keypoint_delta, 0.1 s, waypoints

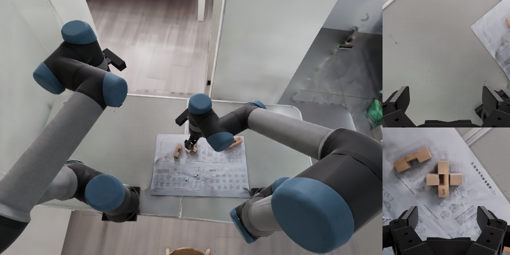R 26 900 417, -1 100 -1, 66 1 75, 71. L -297 687 495, -1 100 0, 75 1 -66, 85. Camera 1008, 0 88 47, 100 0 0

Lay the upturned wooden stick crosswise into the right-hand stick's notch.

R538415508492499490509499510 L500499500502501497495500502
